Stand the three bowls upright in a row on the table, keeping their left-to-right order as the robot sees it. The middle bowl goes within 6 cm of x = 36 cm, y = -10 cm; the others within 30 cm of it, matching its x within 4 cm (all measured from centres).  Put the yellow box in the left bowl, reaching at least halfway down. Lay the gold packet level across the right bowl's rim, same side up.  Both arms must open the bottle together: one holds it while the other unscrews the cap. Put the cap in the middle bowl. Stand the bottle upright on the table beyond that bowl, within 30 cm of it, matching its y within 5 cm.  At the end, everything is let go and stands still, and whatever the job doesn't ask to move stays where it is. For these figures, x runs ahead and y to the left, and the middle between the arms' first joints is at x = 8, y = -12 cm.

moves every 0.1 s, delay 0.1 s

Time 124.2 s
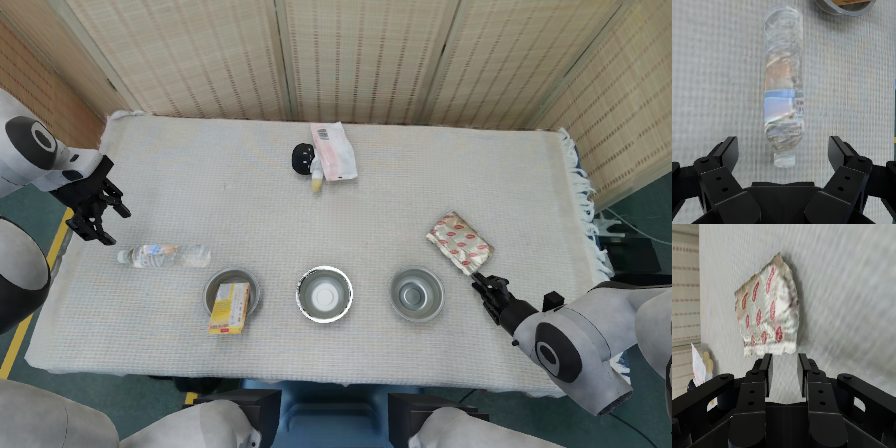C567 R589706295469560573523580444023e582557233 L380688318526591467501466406077e417567253

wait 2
R498507504
R497512506
R497514508
R500508505
R501505503
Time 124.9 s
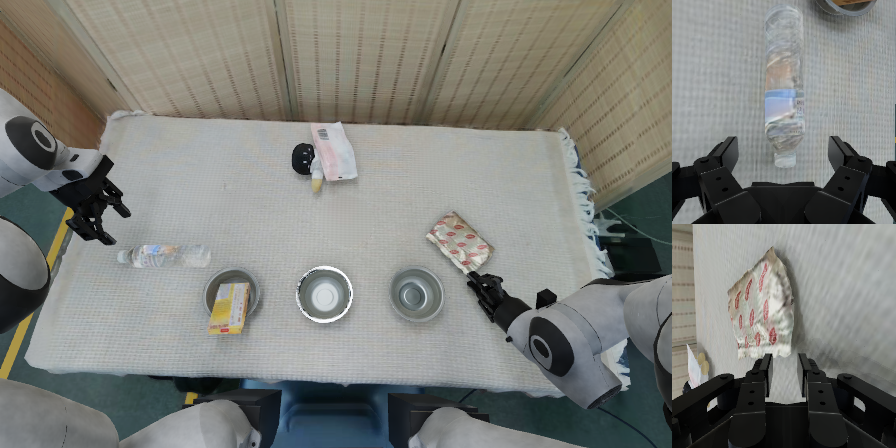C567 R588710297469561573523580444023e584559238 L379688318526591467501466406077e417567253

R499506502
R499509503
R499508504
R500507502
R500507501
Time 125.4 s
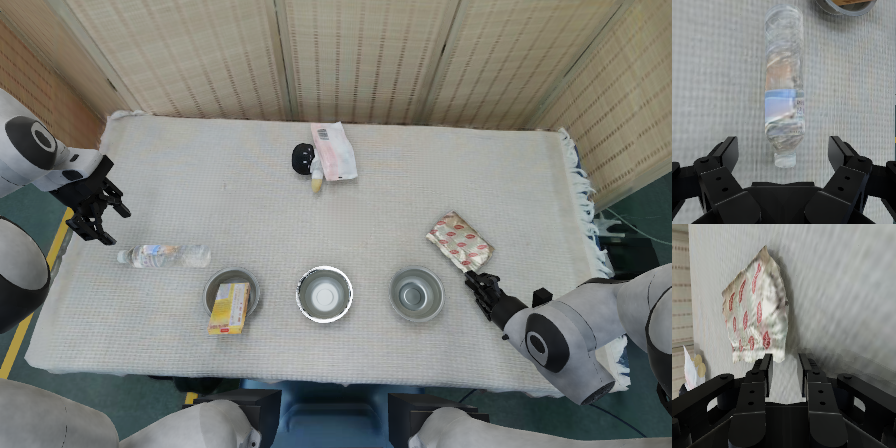C567 R587713298469561573523580444023e585560241 L380688318526591467501466406077e417567253

R500506500
R500504501
R500503500
R500503500
R500503500
R500503500
R500503500
R500503500
R500503500
R500503500
R500503500
R500503500
R500503500
R500503500
R500501500 L508507498
R500498500 L516513495
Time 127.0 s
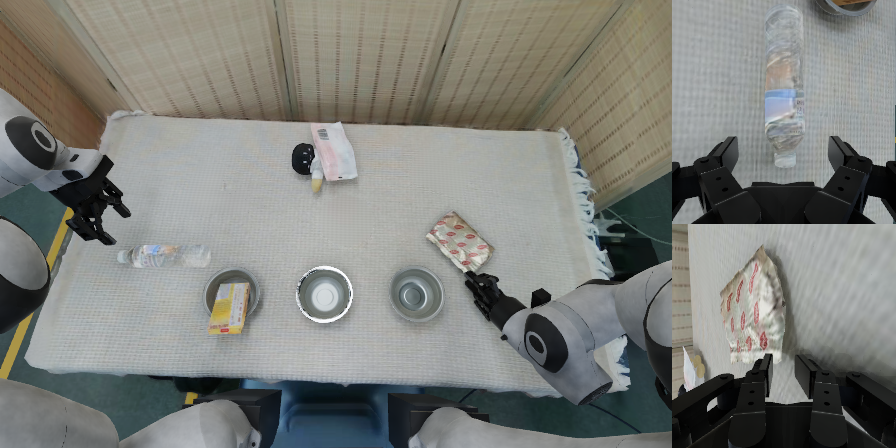C567 R587714298469560574523580444023e586561242 L380689318527591467500466406077e417567253

R499498503 L524521492
R498498506 L526523491
R497500506 L519516493
R498501506 L514517493
R498502507 L511519493
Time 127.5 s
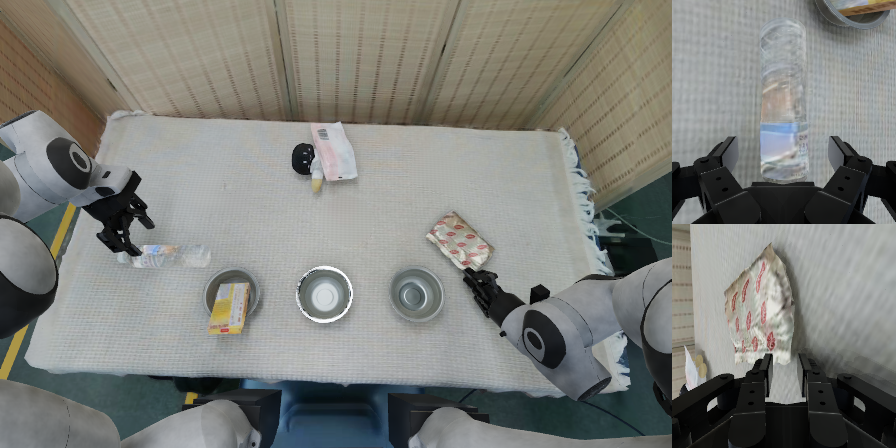C567 R586713300469560573523580444023e585561242 L391699314527591467500466406077e419567254

R497502508 L511525490
R496502509 L509527491
R499501505500499500477 L506524492
R501501502500500500477 L507522493
R501502499500500500481 L505513496500499501460
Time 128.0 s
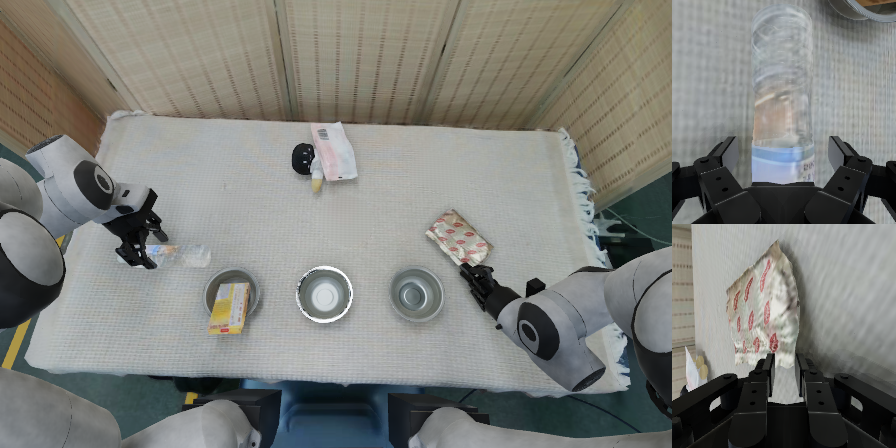C567 R585713303469560573524580445009e584561243 L395711310527591467501466406077e418568256

R501501499500500500491 L502504499500499501460
R501501499500500500495 L499497501500500500460
R501501499500500500495 L499498499500500500460
R501501499500500500495 L499500499500500500460
L500500499500500500460
